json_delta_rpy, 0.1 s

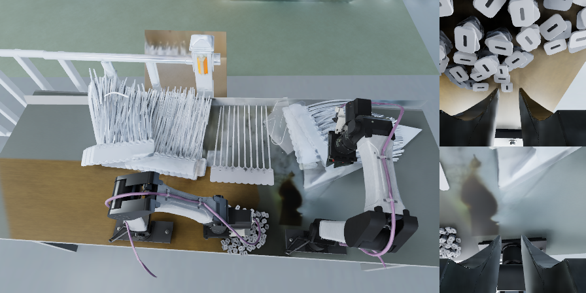R 220 -327 209, 24 -2 -97, -8 -100 0, 23. L 14 73 16, 0 -1 -100, -100 -7 0, 22. Camera -173 29 969, 49 2 -87, 6 -100 1

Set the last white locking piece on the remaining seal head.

{"left": {"position": {"x": -0.1, "y": 0.2, "z": -0.7}}}
